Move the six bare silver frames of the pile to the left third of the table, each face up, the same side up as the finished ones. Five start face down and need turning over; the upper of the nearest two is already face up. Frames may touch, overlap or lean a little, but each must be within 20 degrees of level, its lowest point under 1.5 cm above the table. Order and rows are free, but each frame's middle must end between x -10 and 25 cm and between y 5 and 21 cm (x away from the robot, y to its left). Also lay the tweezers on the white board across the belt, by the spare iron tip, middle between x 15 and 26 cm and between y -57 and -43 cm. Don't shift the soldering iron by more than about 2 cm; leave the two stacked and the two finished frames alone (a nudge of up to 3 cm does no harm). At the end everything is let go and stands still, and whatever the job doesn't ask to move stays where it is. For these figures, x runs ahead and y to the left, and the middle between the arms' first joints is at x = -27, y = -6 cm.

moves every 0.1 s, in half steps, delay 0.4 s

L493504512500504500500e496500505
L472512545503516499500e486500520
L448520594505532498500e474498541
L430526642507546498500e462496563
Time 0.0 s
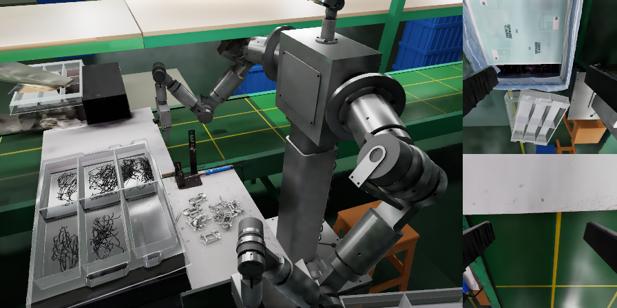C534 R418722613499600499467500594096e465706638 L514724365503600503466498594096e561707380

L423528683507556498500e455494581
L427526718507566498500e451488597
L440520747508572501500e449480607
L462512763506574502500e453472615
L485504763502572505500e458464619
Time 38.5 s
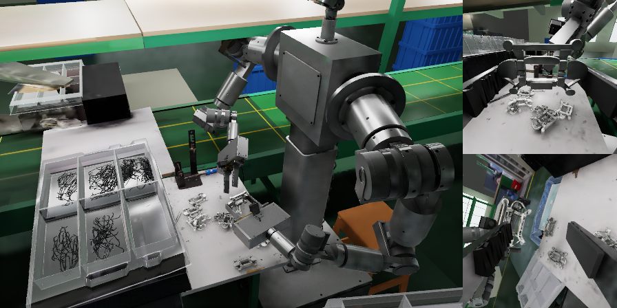C534 R499701486497548413449575543058e479711613 L505700470441499581581499559080e629712419

R497504537533478527500e479466443
R495500541531478526500e480468450
R494496538526480522500e484470456
R493494530520486516500e488476468
R496496518512492509500e492486480
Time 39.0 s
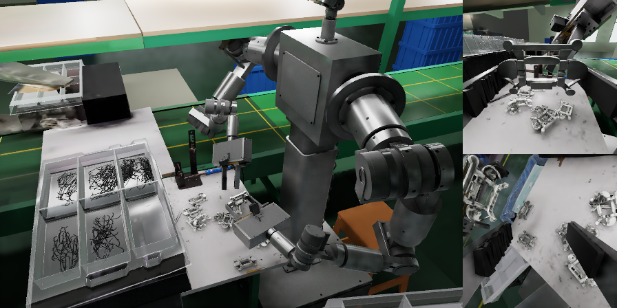C534 R499705494496573431425543550058e474704599 L505700470441499581581499559080e629712419

R498498506503496503500e496494494
hold
hold
hold
hold
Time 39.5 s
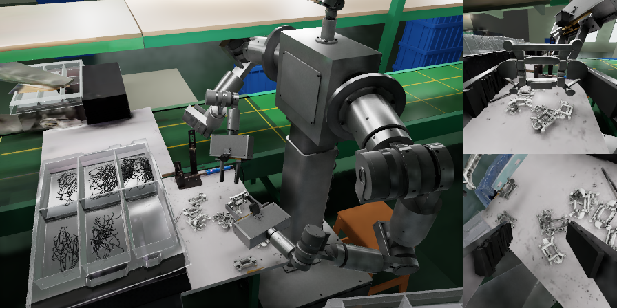C534 R497704501493582443415525546058e471699591 L505700470441499581581499559080e628713419

L499502508500504500490e492502499
L502504529496514499490e472508494
L508508552491524495490e447516487
L513516569484534492490e424520480
L516530572476542491490e398520475
L517546562466544489490e381516470
L514562542454544485490e368510466
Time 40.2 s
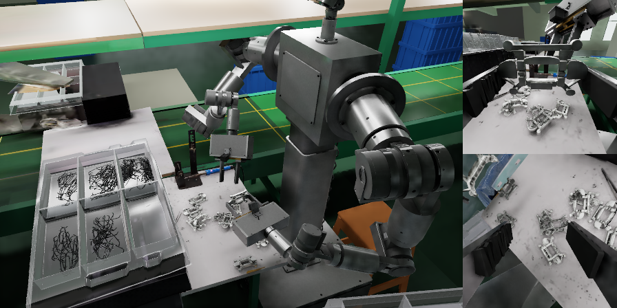C534 R497704501493582443415525546058e471698591 L506701477450503587587498550080e621714417

L507574511445540482490e355498461
L492582471434530482490e353486458
L472580432425520483490e353474458
L456568396420508485490e358462458
L441548367421496490490e369452457
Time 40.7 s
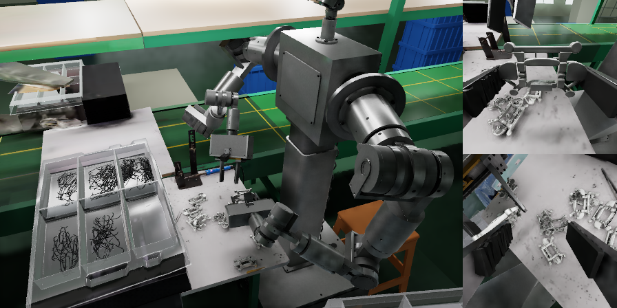C534 R497704501493582443415525546058e471698591 L511717490491542590599495512080e591716409

L432524351422488492490e381446460
L429498348429482497490e393442466
L435478358438480500490e413444470
L449468380448480502490e431450474
L461468411462482505490e451462482
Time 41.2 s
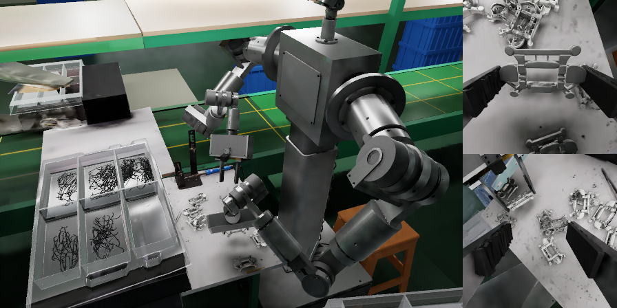C534 R497704501493582443415525546058e471698591 L500734460505592538598488516080e557707398

L477478449480490503490e473478488
L492490482493496502490e489490496
L497498497
hold
hold
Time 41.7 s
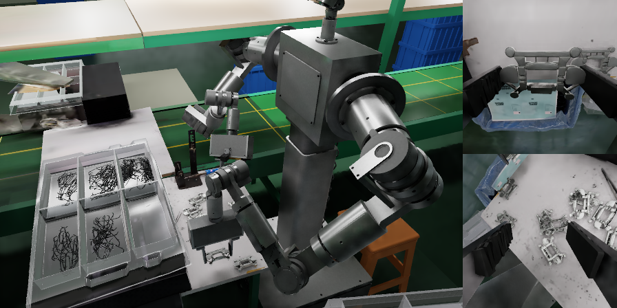C534 R497704501493582443415525546058e471699591 L488727432501600498594499534080e540696392

hold
R500500496e506500496
R494506483503498503500e519504490
R488514470506496507500e537506480
R487522461510494508500e554510475
R488534459514490509500e568510472
R492548463518486509500e575508470
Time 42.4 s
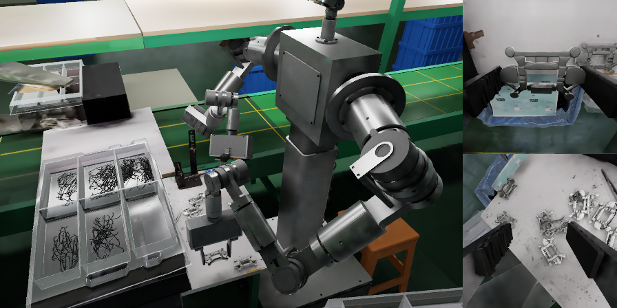C534 R496705499492582444414523545058e474699590 L488727432501600497594500535080e539696392

R500558470521484508500e579506472
R510562480523482507500e578502474
R517562489524482505500e573498476
R520556497520482503500e565498481
R521546501516484502500e549498488
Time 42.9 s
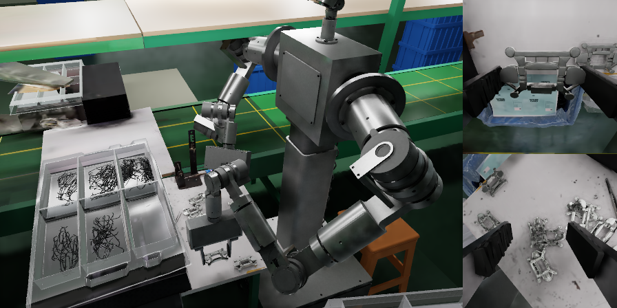C534 R493716489490589455408508538058e490700583 L488727432501600497594500535080e539696392

R516528502511490500500e529496492
R508510501e510498495
hold
hold
hold
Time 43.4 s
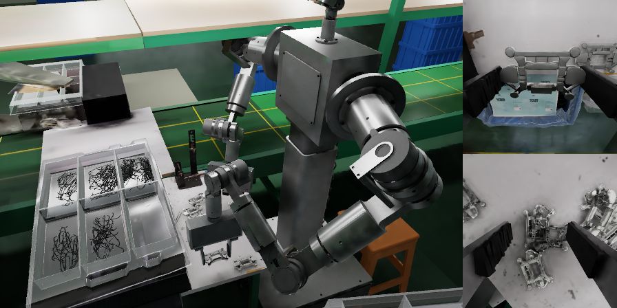C534 R496729488492595469403500524058e504700579 L488727432501600497594500535080e539696392

hold
R500524500e503508510
R500572500e508522531
R500584504e510524536
R502544505e506512519
R501510503
hold
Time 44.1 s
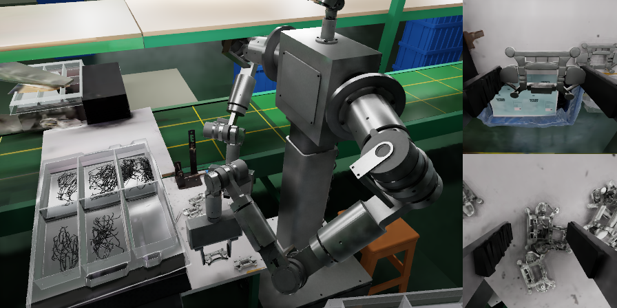C534 R497736488492595469403500524058e506701580 L488727432501600497594500535080e539696392

hold
hold
R500498500500500500468 L500512500
R500498500500500500468 L501524498
R500500500500500500487 L503528499
R500500500500500500487 L503528499
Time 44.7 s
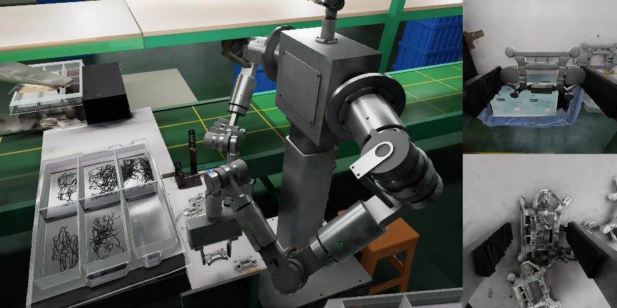C534 R497741489492595470403500524058e507704584 L488727432501600497594500535080e539696392

R500500500500500500487e480500501 L503528499
Re478500502 L503520499
L502520501
L500526500499500497490
L501528498
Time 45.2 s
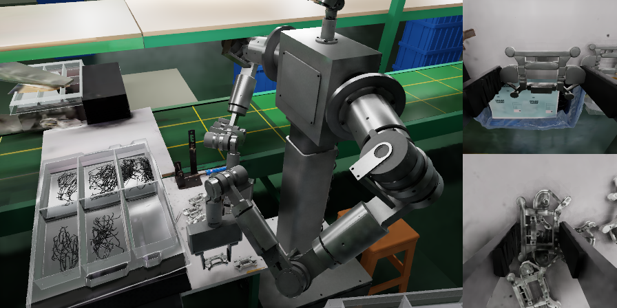C534 R497741489493595470403500524039e506704584 L488734431501600497594500535080e542697390

L501528498
L503528499
Re480498501 L502522501
Re480498501 L502510501
hold
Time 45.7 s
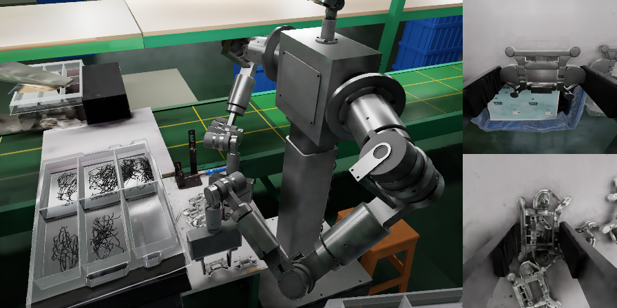C534 R497741489492595470403500524039e503704584 L488741431502600497594500535080e544699390

L500500500500502500515
L500500500500502500515
L500500500500500500507
hold
hold
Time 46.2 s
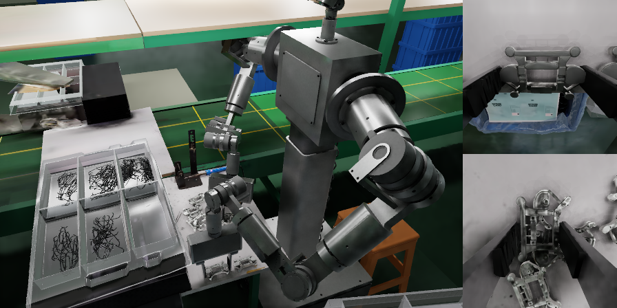C534 R497741489492595470403500524039e501703584 L488743431502600497594499535086e545699389

hold
R501478498 L500480500
R501454498 L501458503
R500458494487512495490 L501462513513500505500
R500472489474522490490 L504472523524500509500
R502482494473524488490 L508480524529500509500
R502482494474524488490 L509482527531500509500
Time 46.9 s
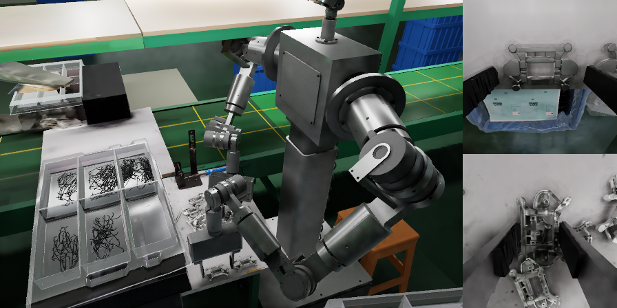C534 R497737489492595470403500524039e502704585 L489739431502600496594499534094e546700389

R502480494475522486490e514524544 L511482528530500511500
R503480493473520486490e513522545 L511482528530500511500
R500480494473520486490 L511482528531500509500
R502482494475520482490 L511482528531500509500
R502482494474520479490 L511484528531500509500
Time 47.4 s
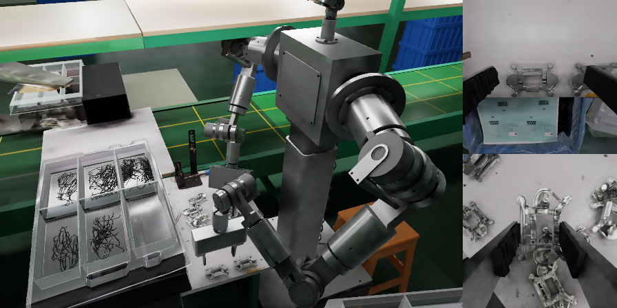C534 R497730486493586449411518542039e507708592 L490733439492597523594499534094e552703386

R504480495474520479490 L511484528531500509500e555524508
R504480495475518480490 L511482528531500509500e555524512
R502482494475516480490 L512482530531500509500
R502482494474516478490 L511482528530500511500
R502482494474514478490 L511482528530502511500
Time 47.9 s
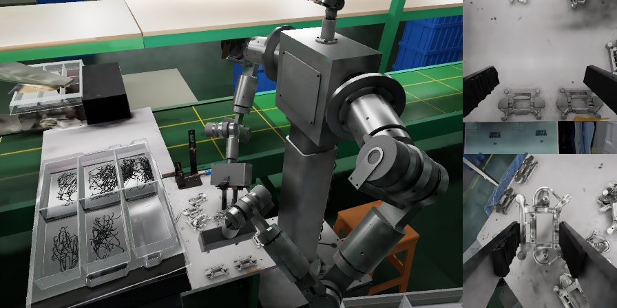C534 R498723483495570429425544549039e514713604 L493727447483585550594499533094e566709384

R502482494475512476490 L513484528529502509500
R502482494475512476490 L511482528531500509500
R502480494475512476490 L511482528531500509500
R502480494476510474490 L511484528531500509500e555514531
R502482494476508474490 L511482528531500509500e553512535
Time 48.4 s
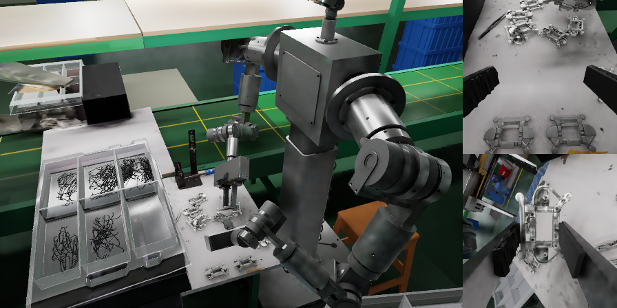C534 R498717481497551414444570544039e523716614 L495722455477565572595499532094e581714386

R502482494476508474490 L513480528531498509500
R502482494477506475490 L511482528531498509500
R503482493476504472490 L511482528531500509500
R503482493476502472490 L511482528530500511500
R502482494477502475490 L511482528531500509500
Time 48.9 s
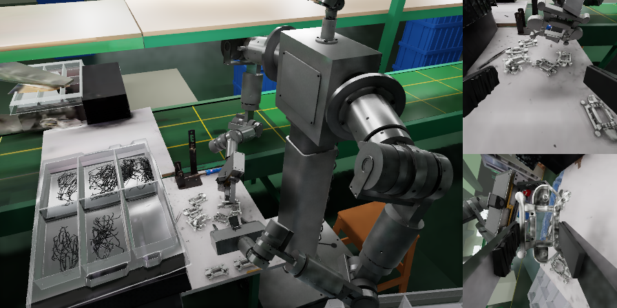C534 R499710479498529404468590528039e527717622 L498716463471538588595499532094e594717393

R503482493476502474490 L511482528531500509500
R503482493476500474490 L509480527530500511500
R501492496488498487490 L505490515518500504500
hold
hold
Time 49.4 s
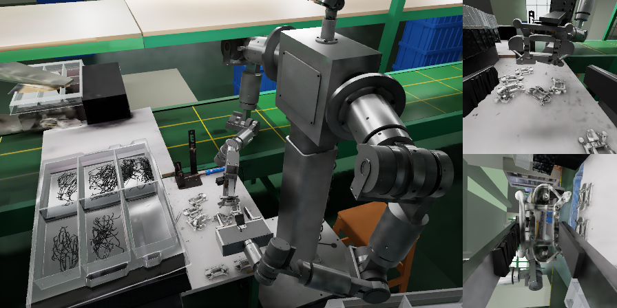C534 R499704476500505400494600505039e523718628 L501711470469508595595500531094e603718401

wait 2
L495494509
L489488519500498500500
L486484520
L489486519501498498500
L489488517
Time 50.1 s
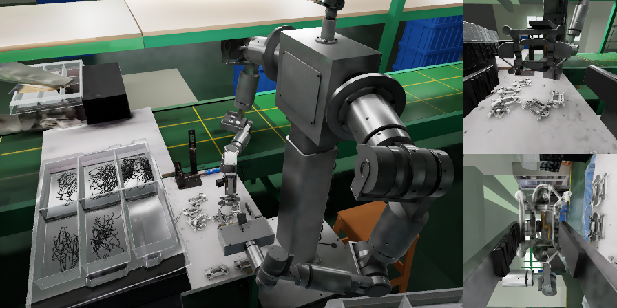C534 R499703476501500400500600500039e517719630 L501709473469500595595499531094e604718405

L494492511
L497496503
hold
L500500500500500500475
L500500500500500500475
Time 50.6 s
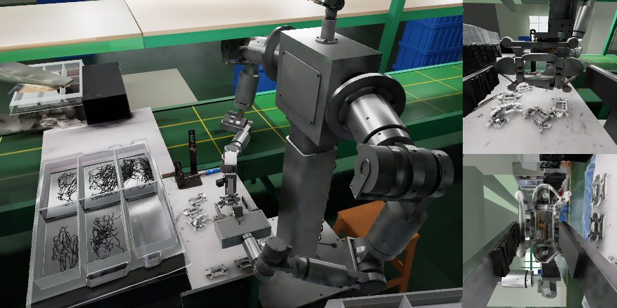C534 R499703476501500400500600500039e517719630 L498706477467500594594499533094e603718408

L500500500500500500489
L500500500500500500489
L502500501500500500489
R500500500500500500519
R500500500500500500519
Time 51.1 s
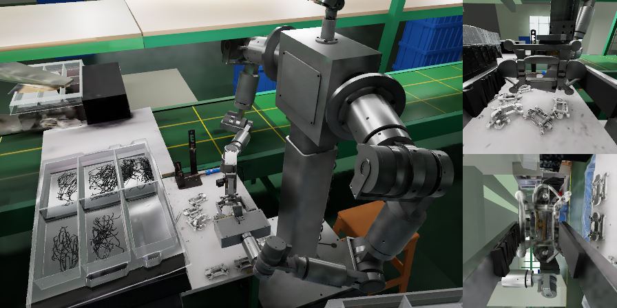C534 R500703476501500400500600500039e517719630 L498706477467500594594499533080e602718408

R500500500500500500509
hold
hold
hold
R499490515 L502490488
R500480528 L507480475
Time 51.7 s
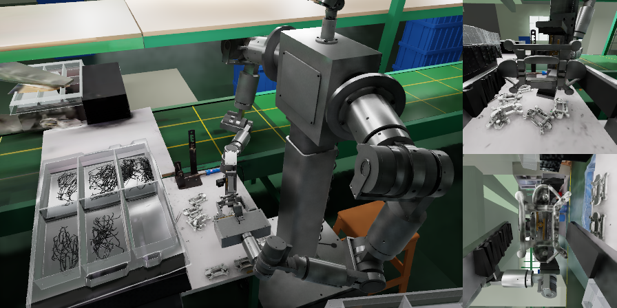C534 R500703476501500400500600500058e518719630 L498706477467500594594499533080e603718408

R500486523509500510500 L507484477
R500494513518500522500 L505492487
R497494509521500525500 L503494491
R497492509519498524500 L502494490
R497490509518496526500 L502494490
R498492510518494526500 L503494491
R497490509519494524500 L503494491
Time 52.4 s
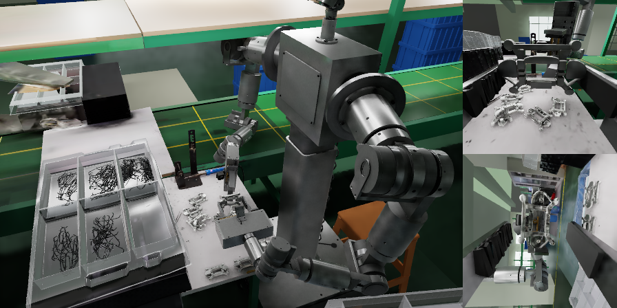C534 R500701481501512401486598511058e522718629 L499702473467500594594499533080e603718405

R497492507519494524500 L502494490
R497490507519492524500 L502492490
R499490508519492524500 L502492490
R499490504510496514500 L502496494
R498494499
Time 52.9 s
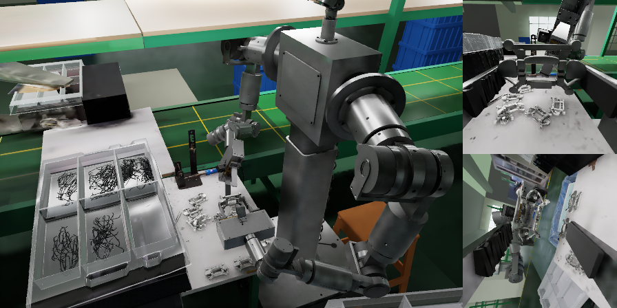C534 R500699484502530405462588527058e523717622 L500701470467500594594499533080e604718404

hold
hold
hold
L500508511496504499490e491500501
L507526539486516493490e463500503
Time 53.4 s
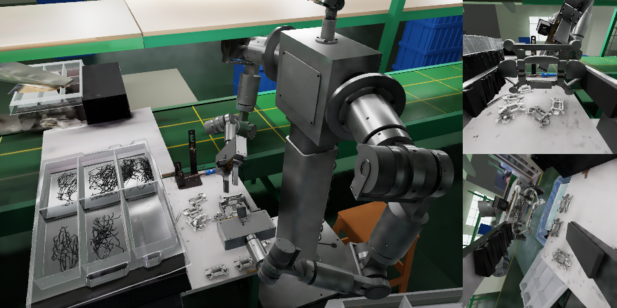C534 R499698485501538408451581533058e519717617 L501699469467500594594499533080e601718403

L516548566471532485490e424500504
L520572572454540481490e392494504
L516592555436540478490e370484505
L502602518419534476490e355470506
L476598468408522478490e346456507
L447576418399506486490e350442506
L425538380398492494490e361432506
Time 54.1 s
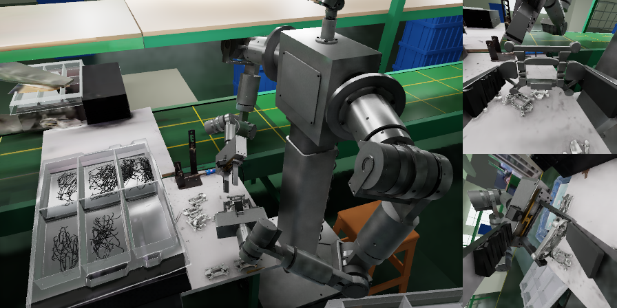C534 R499698485501538408451581533058e519717617 L506717483498538593599489507080e581715404

L414498365405480503490e380430507
L417468373417474510490e402434504
L435456401439476514490e430446504
L460466442466486511490e461468501
L484486479488496504490e485486501
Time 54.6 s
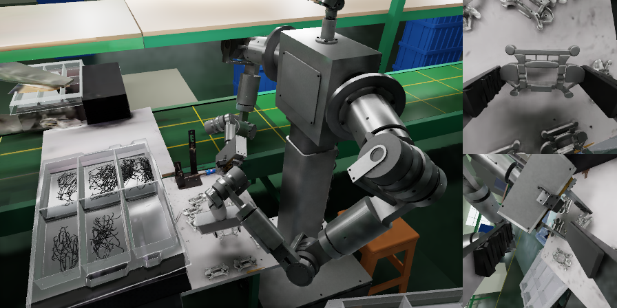C534 R499698485501538408451581533058e519717617 L492734459509596525597485521080e547703405

L497496497
hold
hold
hold
R507504498503496503500e494500498
